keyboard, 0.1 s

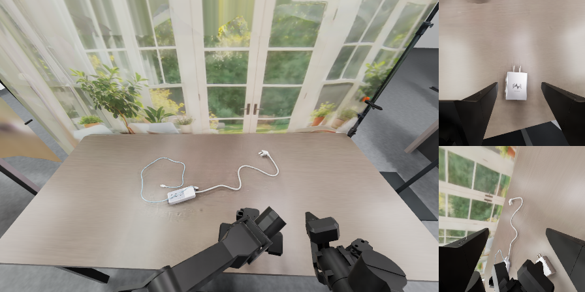R 256 490 183, 2 40 92, 32 87 -38, 85. L 111 628 209, 20 89 41, 97 -12 -20, 65. Camera 693, 1 70 72, 100 -1 0

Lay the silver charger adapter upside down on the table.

R> d2 w1 L> f1 j1
